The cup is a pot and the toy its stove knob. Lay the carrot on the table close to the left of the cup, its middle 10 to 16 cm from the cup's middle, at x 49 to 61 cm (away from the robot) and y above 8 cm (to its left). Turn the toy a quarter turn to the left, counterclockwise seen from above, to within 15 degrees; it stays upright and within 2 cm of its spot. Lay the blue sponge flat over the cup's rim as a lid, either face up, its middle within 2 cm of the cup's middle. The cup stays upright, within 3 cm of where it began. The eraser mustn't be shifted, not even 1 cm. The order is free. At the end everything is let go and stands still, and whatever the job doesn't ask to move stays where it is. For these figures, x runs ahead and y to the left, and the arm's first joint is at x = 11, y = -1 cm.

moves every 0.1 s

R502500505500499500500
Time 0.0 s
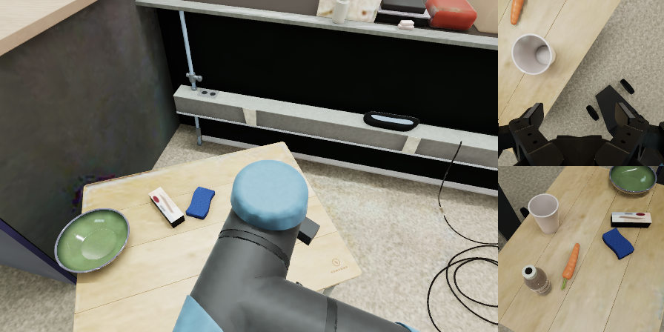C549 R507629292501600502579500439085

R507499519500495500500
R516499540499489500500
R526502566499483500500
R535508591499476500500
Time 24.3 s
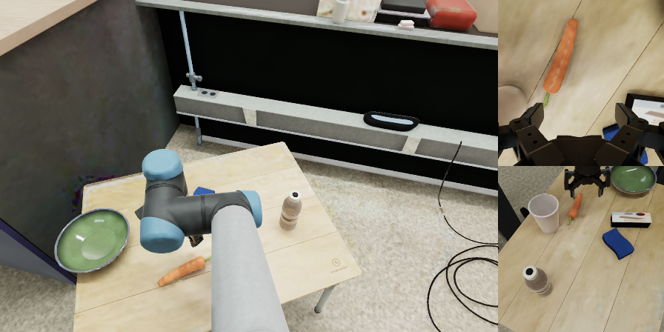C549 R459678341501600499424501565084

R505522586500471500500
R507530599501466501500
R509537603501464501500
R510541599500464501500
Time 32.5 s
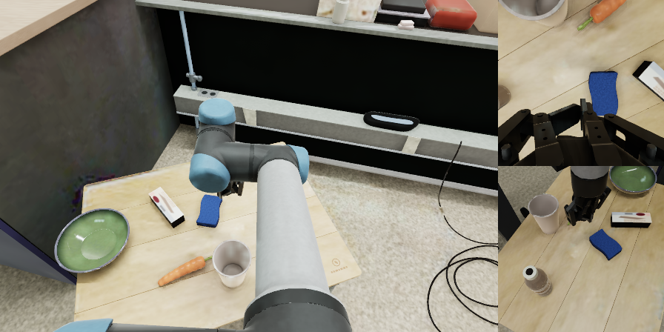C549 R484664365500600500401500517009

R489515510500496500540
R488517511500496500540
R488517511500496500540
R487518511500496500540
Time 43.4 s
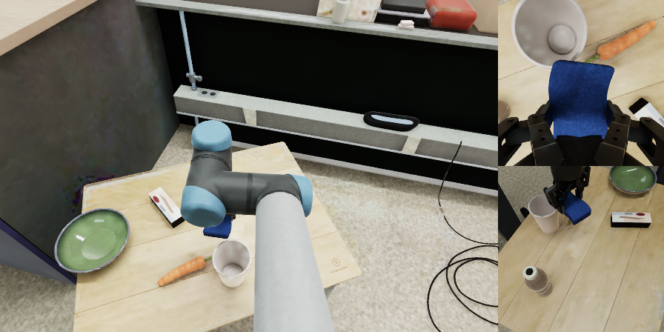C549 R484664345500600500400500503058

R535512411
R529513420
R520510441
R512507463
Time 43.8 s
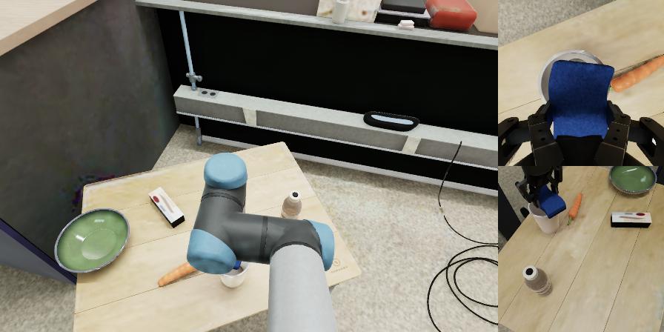C549 R491666327500600500400500503058

R507504479
R504502489
R502501494
R501501496
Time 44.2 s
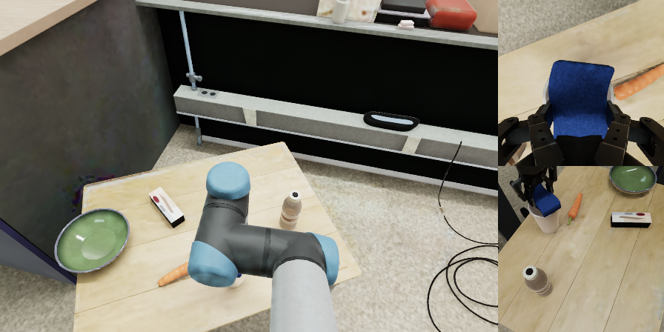C549 R492667323500600500400500503058

R501501497
hold
hold
hold
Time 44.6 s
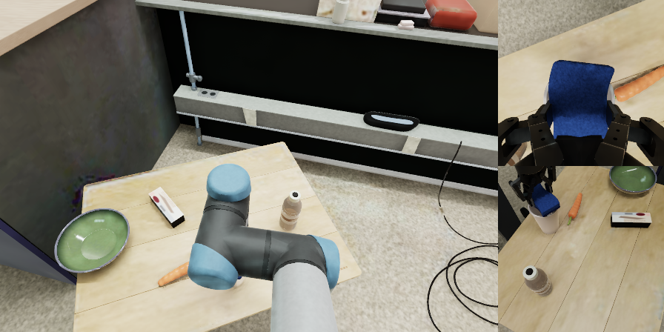C549 R493667323500600500400500503058

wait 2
R500503502
R499507503
R499509503
R499510502
R499509501
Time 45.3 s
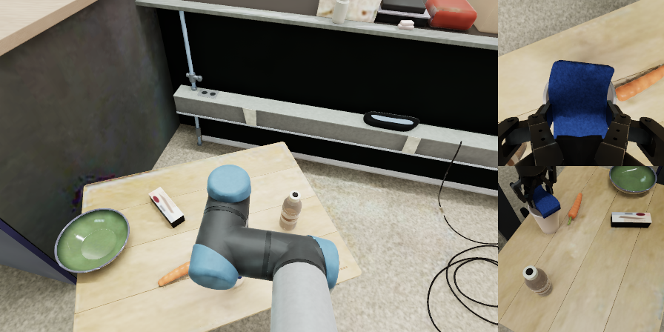C549 R493668323500600500400500503058

R499507500
R499505500500500500527
R499504500500500500527
R499503500500500500527
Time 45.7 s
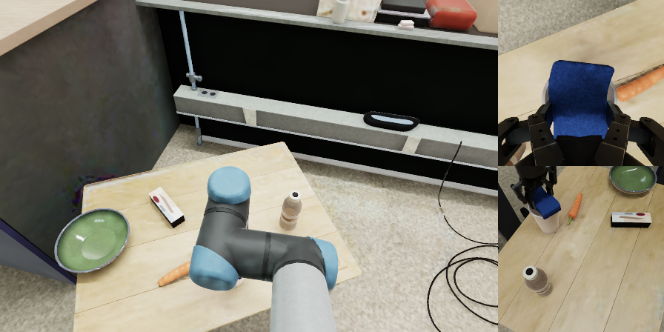C549 R493670323500600500400500503061

R499502500500500500527
R499501500500500500522
R499500500500500500506
hold
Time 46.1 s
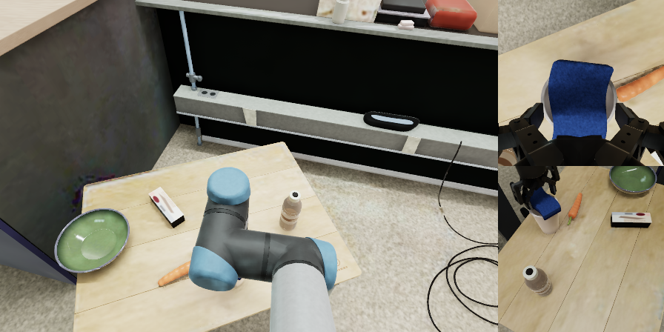C549 R493670323500600500400500503085

R500499500
R500489500
R501479500
R501461500
R501445501
R501440501
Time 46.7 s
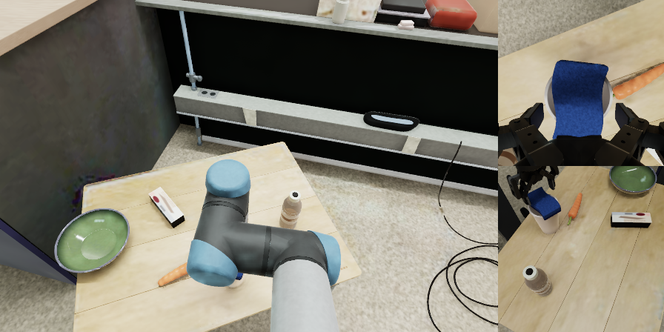C549 R492663323500600500400500503085

R501439501
R501453501
R501467501
R501479501
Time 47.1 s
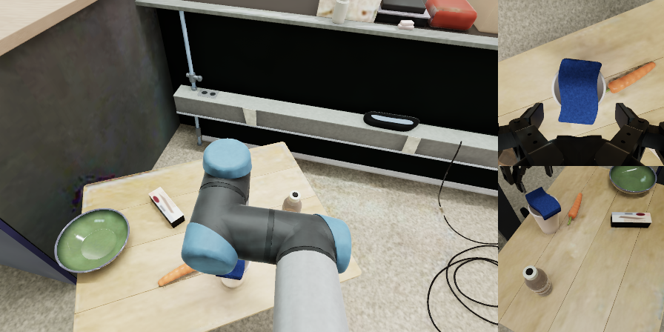C549 R492652323500600500400500503085

R501488501
R501493501
R501497501
R500500500
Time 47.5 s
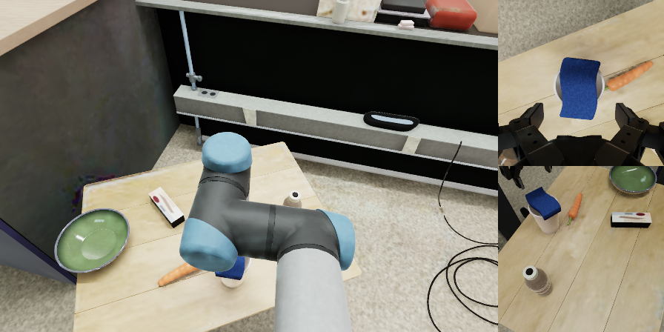C549 R492649323500600500400500503085

R500502500
R500503500
R500503500
R500504499
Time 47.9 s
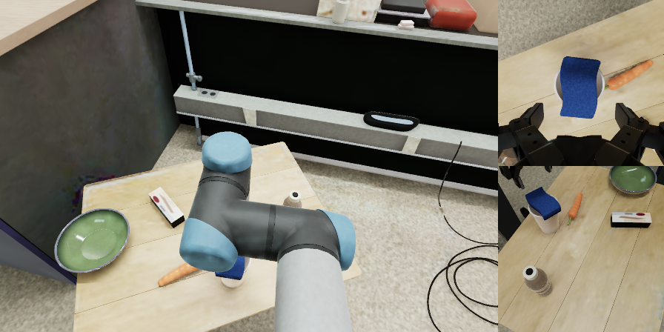C549 R493649324500600501400500503085

R500504499
R500503499
R500502499
hold
